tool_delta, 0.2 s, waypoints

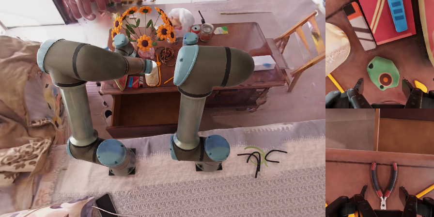R 135 935 737, 0 100 0, -100 0 -9, 64. L -168 929 821, 21 94 26, -91 10 39, 74. Camera 1409, -2 89 46, 100 2 0

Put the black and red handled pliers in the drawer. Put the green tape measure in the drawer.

R500502515500500500499 L506501515496503497501
